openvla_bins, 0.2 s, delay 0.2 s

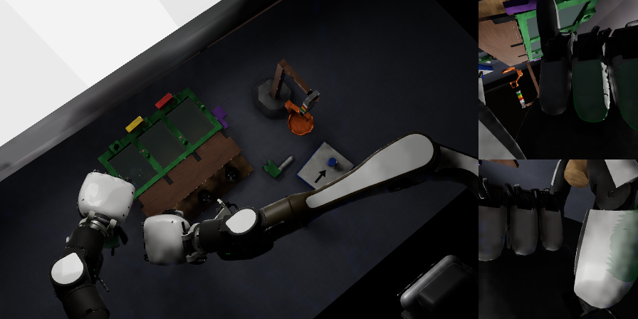R -114 166 1156, 0 46 89, 100 6 -3, 20, tips 30 96 69, 32 50 73, 19 75 5, 35 73 -7, 50 72 -24. L -245 108 1139, 36 23 91, 8 -97 21, 65, tips 37 -123 67, 38 -34 71, 19 -76 8, 34 -74 -5, 46 -74 -24. Camera 1218, 0 -22 -97

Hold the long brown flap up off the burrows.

137 139 126 128 128 128 0 128 128 128 128 128 128 128 128 128 128 128 128 128 128 128 128 128 128 128 128 128 187 128 128 128 128 128 128 128 128 128 128 128 128 128 128 128
